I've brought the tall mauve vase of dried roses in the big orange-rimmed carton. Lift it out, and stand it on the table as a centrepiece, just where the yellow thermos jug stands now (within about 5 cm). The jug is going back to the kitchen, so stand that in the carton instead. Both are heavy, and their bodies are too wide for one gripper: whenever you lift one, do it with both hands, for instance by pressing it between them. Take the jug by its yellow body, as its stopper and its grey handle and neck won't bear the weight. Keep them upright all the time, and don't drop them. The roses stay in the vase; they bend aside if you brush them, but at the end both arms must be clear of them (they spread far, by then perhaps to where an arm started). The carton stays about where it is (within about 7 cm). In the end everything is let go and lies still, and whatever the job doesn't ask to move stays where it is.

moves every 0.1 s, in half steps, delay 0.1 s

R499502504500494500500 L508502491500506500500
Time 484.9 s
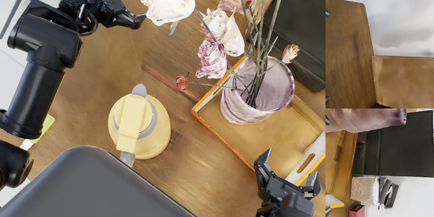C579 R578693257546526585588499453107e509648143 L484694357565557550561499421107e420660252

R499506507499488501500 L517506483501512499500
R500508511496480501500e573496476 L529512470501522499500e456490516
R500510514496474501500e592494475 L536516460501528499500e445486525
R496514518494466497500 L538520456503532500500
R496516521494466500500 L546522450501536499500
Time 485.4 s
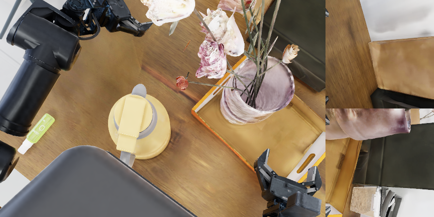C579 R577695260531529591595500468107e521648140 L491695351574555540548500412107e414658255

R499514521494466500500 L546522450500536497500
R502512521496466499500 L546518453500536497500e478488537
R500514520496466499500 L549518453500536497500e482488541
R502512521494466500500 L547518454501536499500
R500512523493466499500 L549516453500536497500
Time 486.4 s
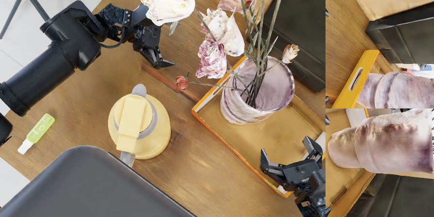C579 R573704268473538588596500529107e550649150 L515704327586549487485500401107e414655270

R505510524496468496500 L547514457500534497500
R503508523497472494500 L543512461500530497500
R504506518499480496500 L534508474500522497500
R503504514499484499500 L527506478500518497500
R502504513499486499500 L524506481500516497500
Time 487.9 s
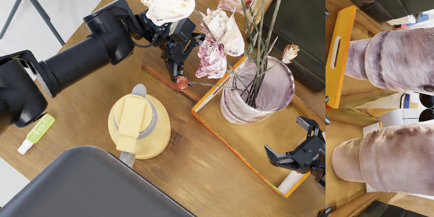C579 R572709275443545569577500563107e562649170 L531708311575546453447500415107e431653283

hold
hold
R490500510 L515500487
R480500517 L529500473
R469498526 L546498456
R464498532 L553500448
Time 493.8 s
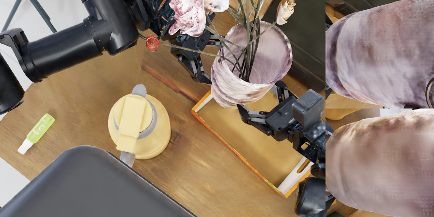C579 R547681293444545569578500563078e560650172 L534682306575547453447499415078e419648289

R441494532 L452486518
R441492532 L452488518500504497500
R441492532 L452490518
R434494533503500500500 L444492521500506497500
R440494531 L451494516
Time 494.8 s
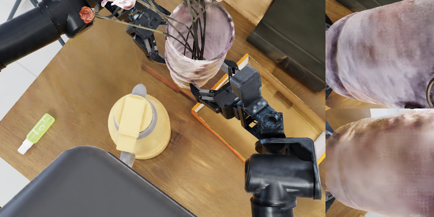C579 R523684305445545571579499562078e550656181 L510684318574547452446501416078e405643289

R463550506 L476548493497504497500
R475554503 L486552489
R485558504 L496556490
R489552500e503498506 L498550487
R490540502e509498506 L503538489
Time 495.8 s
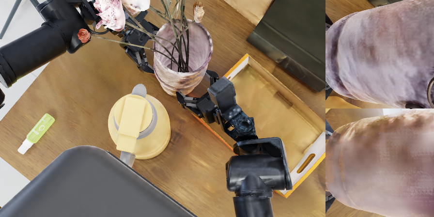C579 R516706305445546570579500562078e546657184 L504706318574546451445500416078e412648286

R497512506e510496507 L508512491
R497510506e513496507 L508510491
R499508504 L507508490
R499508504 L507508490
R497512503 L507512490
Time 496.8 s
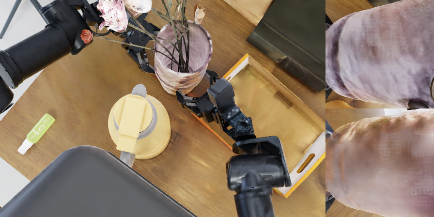C579 R517709307445544571579499561079e548656186 L504709319575545452445502416079e415649286

R496510496 L501508484
R496510496 L501508484
R496510496 L501508484
R496510496 L501508484
R496510496 L501508484
R496510496 L501508484
R496510496 L501508484
R496510496 L501508484
R496510496 L501508484
R496510496497500500528 L501508484497504503528
R496510496497500500528 L501508484497504503528
R499510496499500499521 L501506490499502501521
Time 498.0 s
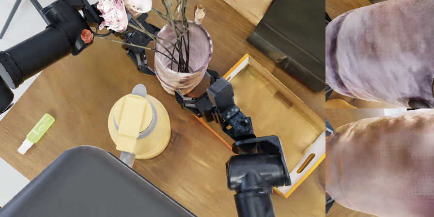C579 R516709307445544571579499561094e548656186 L505710318574545450444501417093e415649286

R501514493497500497505 L497504500500500500506
R503516491 L497504500
R503516491 L497506500
R503516491 L499504501
R514510477 L493502504
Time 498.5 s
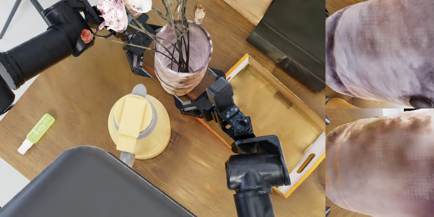C579 R516708307445543571579499561107e549656186 L505710317574545450444501417107e416649286

R525506463 L487500507
R537504444 L480498512
R544502434 L473498513
R539504440 L476500510
R537502439 L472498506500496503500
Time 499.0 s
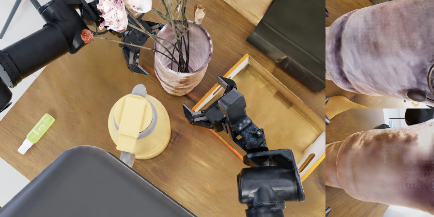C579 R522704299445543572579498562107e553654177 L502709319574544450443501418107e414648286

R534498433497498500500 L465496502499494501500
R541498426 L456496502499492501500
R529498427496496499500 L445496488497488500500
R513494429497492500500 L435492475499484499500
R508496435499492501500 L429496467497484500500
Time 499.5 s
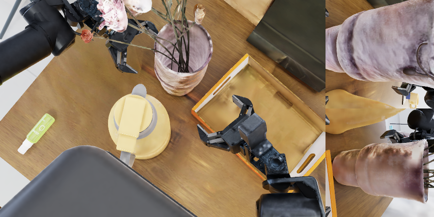C579 R529699285442541571577498564107e558650165 L493705319579543455450502414107e404646282

R496504449497492503500 L433496457496482499500
R484508459497492503500 L436496451496480499500
R475504465500490503500 L434498444496480499500
R473508468500490503500 L436498443496480496500
R468512472501490504500 L440498439496478496500e442472424
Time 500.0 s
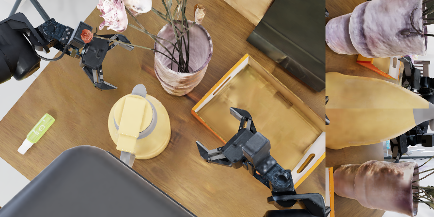C579 R525695276435536567571498570107e560647158 L478702307588537470467502405107e383639267

R466514472500488506500 L443498439496478496500e448472419
R467518471500488506500 L448494436496478493500
R470514471500488506500 L451494436496476493500
R471516469500488506500 L454496433494476494500
R474516466502488507500 L459496430496478493500
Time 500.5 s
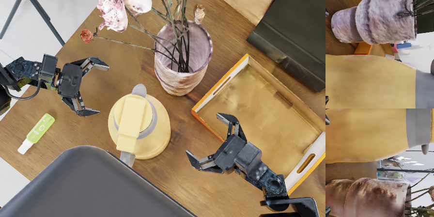C579 R518693272427529561564498577107e559647157 L468699294594530487486502401107e374633251

R477516461502488510500 L464494428497476492500
R481516459500490508500 L467494434497478492500
R484518462500490506500 L472496440497480494500
R487516465500492506500 L480498452499484496500
R491518469497494506500 L484498456499486496500
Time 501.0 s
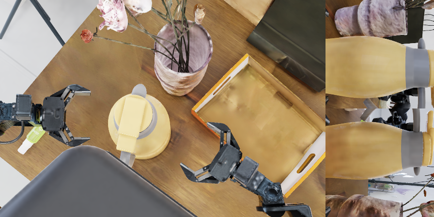C579 R513692265419520555556497583107e558648157 L461696279598522505505501400107e372628232

R490516473497494503500 L487500465499488496500e512494453
R493516479497496503500 L488502472497492497500
R493516482 L490502479499494499500
R493518485496496501500 L490504482
R493516485 L490506482500496500500
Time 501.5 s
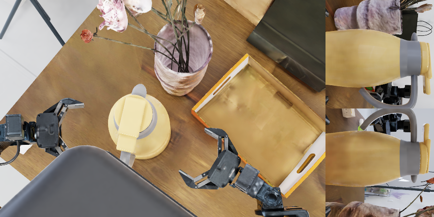C579 R511692262417516553553498585107e557648156 L460694273598517512513500401107e373626223

R494514489 L491504483500494500500
R494514489497498500500 L493504482
R493514485496496501500 L493504482499496499500
R494516486 L494504486
R498516490 L496506493
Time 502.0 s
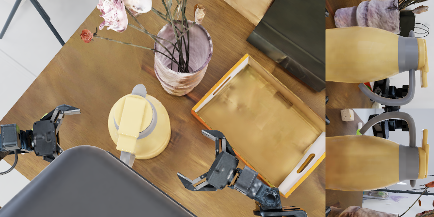C579 R510692260415514551551498586107e557648156 L458694269598515516516501401107e375626220

R500516492 L497504497
R498516493 L497504497
R498514493 L497506497
R498514493 L497506497
R500514492 L497504497
R500514492 L497504497
R500514492 L497504497
R500514492 L497506497
R500514492 L497506497
R498512493 L497504497
R497510494 L497504497
R499506496 L497504497
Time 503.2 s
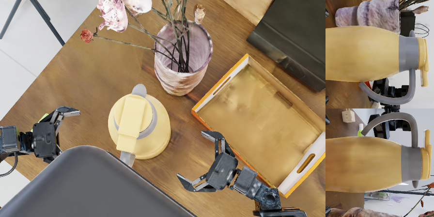C579 R510693260415515550551499586107e557648156 L458694269597515517517500401107e375626219

R500506497 L499504499
R500504497 L499504499
R500504497 L499504499
L499504499
L499504499
L497504500
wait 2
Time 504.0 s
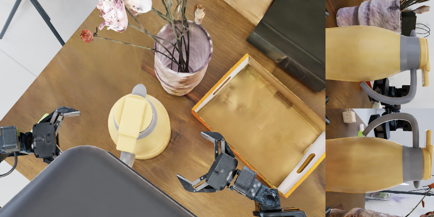C579 R510694259415516550551500586107e557648156 L458694269597516517517500401107e375626219

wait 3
R487500510 L516498504
R475500520 L533498509
R461496534 L553496515
R454494544 L561496518
R451492545 L562494519
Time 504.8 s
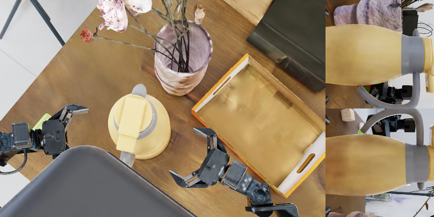C579 R505695263415517550551500586107e554650159 L465695271597517516517500401107e376628220

R454492542 L560496516
R459494536 L555496512
R462494533 L551496511e506518517
R466496529 L544496509e503514520
R471496524 L540496505
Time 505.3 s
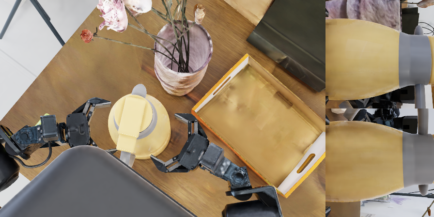C579 R494694271415516550551500586107e550654165 L478695275597516517517500402107e380633221

R473494513501498501500 L528492500
R475490506503498503500 L520488494500502497500
R482490504 L510490493
R490492504 L510492493
R490484507503500503485 L511484494501502496485e492496511
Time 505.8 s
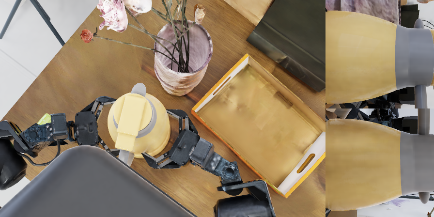C579 R489694273414515549550500587107e548655167 L482694275597516516517500401107e380634223

R492476509503500503485 L513476496501502496485e489494511
R492460506503500503486 L511460494501502496486
R492444506506498503490 L510444493501502496490
R490430504506498503490 L508430491501504496490
R489420503504498504490 L508424491501504496490
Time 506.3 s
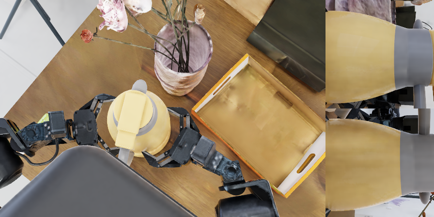C579 R490689273414516549550500587107e549654165 L482689276597517517518500402107e377631224

R490420502504500504490 L508424491503504494490
R490426502504500504490 L508430489
R490438502504498504490 L507442490
R490446502504498504490e496500496 L507452490
R490462502e491502497 L507468490
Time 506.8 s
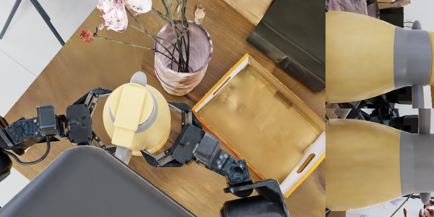C579 R490676273415516549550500587107e552652163 L482675276597516517517500401107e372624222

R490474502506500503490 L507480490
R489480503 L507488490
R489480503504498504490 L507486493
R490480504504498504490 L507486493
R490480504504498504490 L508486491
R490480504504498504490 L508486491
R489480503504500504490 L508486491
R489480503504500504490 L508486491
R489480503504498504490 L508486491
R489478503504498504490 L508486491
R489478503504498504490 L508486491
R489478503504498504490 L508486491
R494476500504498504490 L517482488
R499472499504498504490 L525478486
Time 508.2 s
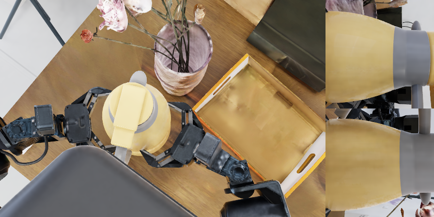C579 R490675273415516550550500586107e552652162 L482674276597516517517500401106e372623222

R514466494504500504490 L538472481500504494490
R524462490504500504490 L549468478500506494490
R539456488506502503490 L563462475500506494490
R549452487506502503490 L573456474501506496490
R531458491506500506490 L553464479500506494490
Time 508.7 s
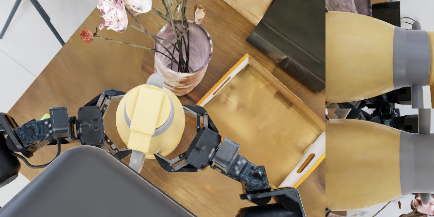C579 R499671271416517551552500586107e556649158 L491670273597516516516500401106e374626222

R532460495506502506490 L555464484500506494490
R545460494504502504490 L568464482499508496490
R545456497506502503490 L569460483500506494490
R548458499507502501490 L571460488501506493490
R554460502506502503490 L575462489500508494490
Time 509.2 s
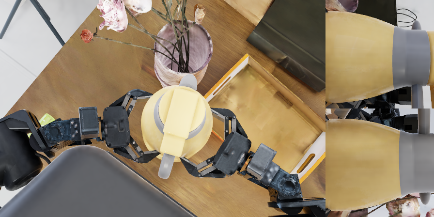C579 R512666269417516553554500584107e562644155 L505666272598517513513500401106e380634224

R548460502507500504490 L571462491500508494490
R548464505507500504490 L571464493500508494490
R554468508506500503490 L576468493500508494490
R548470508 L569468495501506493490
R550474509504500501490 L572472498500506492490e549544547
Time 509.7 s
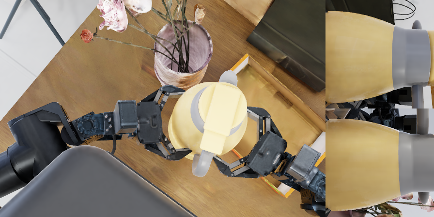C579 R528662270419516556557500582107e566641154 L520662273598517510510500401106e391646228

R554478511504502501490 L578476498498508493490e555546559
R548480511 L571476499501508496490
R548484513506500503490 L571480499501506496490
R553490515 L578486500500506494490
R547490515506500503490 L571486502501506493490e554526553
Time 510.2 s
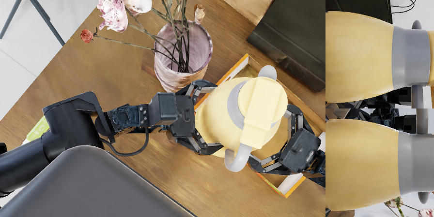C579 R544662272420516558559500581107e570639156 L536661275598517507507500400106e404655238

R545496516 L568490502501506493490e549520562
R547508518506500503490 L572500503500508494490
R541508518 L566500500500506494490
R536518518 L561508501500504494490
R536530518504498501490 L561518501501504493490e545506549
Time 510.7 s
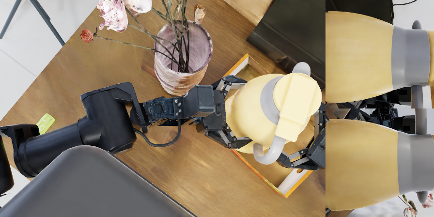C579 R559666274422515560561500579107e571641163 L551666278599516505505500400106e417659248

R527530515 L555520498500506494490e538504556
R519536515 L545524499503506494490
R514548514504498501490 L541536498503504494490
R506540511 L532528495
R499536513 L524524495e519498532
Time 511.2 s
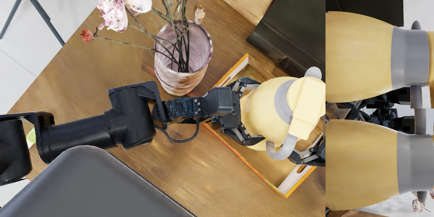C579 R569678276423516561562499578106e569644173 L561678279599516503503500400106e425660256

R496536513 L521524495e515496537
R489526511 L514514494
R487518510 L513506493
R487520510 L513508493
R489514509 L511504491e509496523
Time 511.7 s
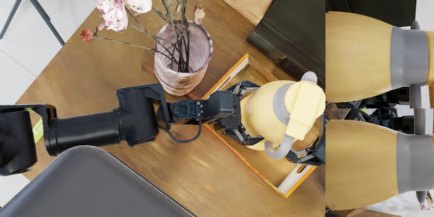C579 R571687276423515562562499578106e567646180 L563686280599515503503500400106e427660260

R487510510501498501490 L513498493e507496530
R487508510 L511496494
R486506509 L510494493
R486502509 L508494491
R486500509 L508494491500502497490
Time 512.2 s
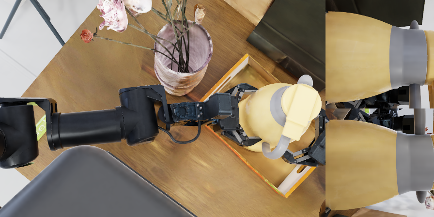C579 R571692276423516562563500578106e566647183 L563691280599516503503500400106e428659264

R486500509 L508496491e505496521
R487500507 L507496493e503494525
R487500507501498499490 L506498491500502500490
R489504506 L503504491
R487504504 L503504491
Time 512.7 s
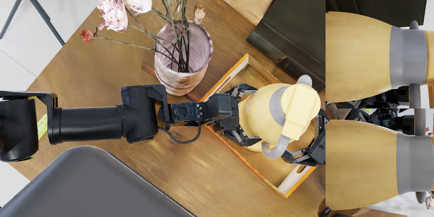C579 R571693276423516562563500578106e566647185 L563692280599515503503500400106e428659266

R487502504 L503504491
R487502504 L503504491e503498508
R487502504 L503504491e502498510
R487502504 L503504491
R487502504 L503504491
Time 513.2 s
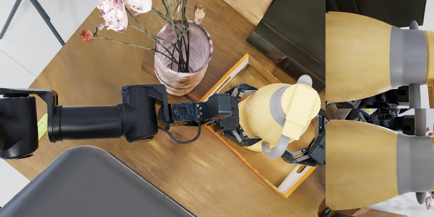C579 R571693276423516562563499578106e566647185 L563692280599515503503500400106e428658268

R487502504 L503504491
R487502504 L503504491
R487502504 L501504490
R487502504 L501504490
R487502504 L501504490
R487502504 L501504490
R487502504 L503504491
R487502504 L503504491
R508500489500498500514 L482502496501502501514
R532500473 L459500502
R535498456499502501500 L436502494
R529492453500508500500 L428502485
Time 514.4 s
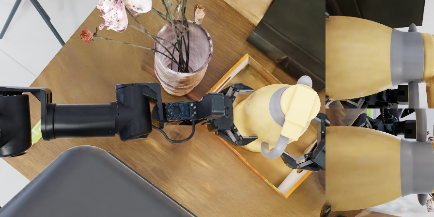C579 R574693272422516561562500579106e566647183 L559692280599515502502501400106e424658268

R514498455500506500500 L438504481
R492504451499510499500 L439506480497500503500
R478500448499514499500 L433506477
R467506434497512500500 L429508473499500504500
R457508436496514499500 L429510473
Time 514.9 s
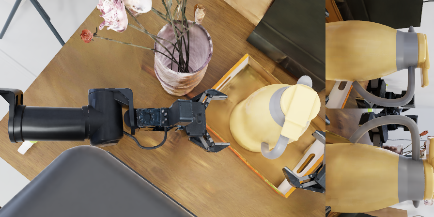C579 R573692260429517569570499572107e565645165 L541692275599517502502500400106e407654268

R448508441496516499500 L428510474499502504500
R443510441496514499500 L429514476
R438512446494514500500 L429514481500502506500
R436508451496516499500 L428516485500504506500
R434508456496516499500 L429514490500504506500e449470495
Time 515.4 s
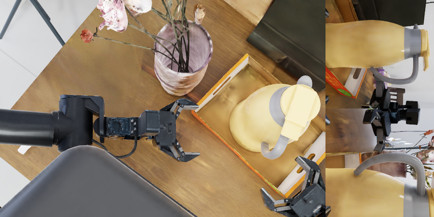C579 R562694249440520577579499562107e559641145 L525695271598520501501500400106e395648267

R430510463494516500500 L428516497500506506500e453468499
R430510471494518500500 L427516504500508506500
R430508477494516500500 L428518511500508508500
R435508490494516500500 L431518522500510508500
R438508504494516500500 L435516532500512506500
